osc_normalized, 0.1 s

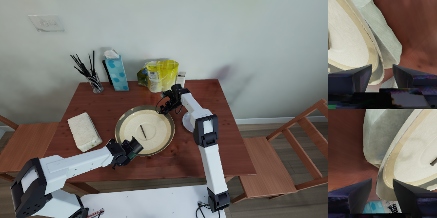R 512 -84 89, 16 59 -79, -69 64 34, 36. L 269 129 90, 58 23 -79, -72 60 -35, 36. Camera -71 -67 831, 63 -3 -77, -5 -100 0

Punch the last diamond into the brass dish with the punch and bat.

[0.014, -0.017, 0.085, 0.002, -0.007, -0.005, 0.15, -0.009, 0.011, 0.054, -0.003, 0.003, 0.000, 0.15]
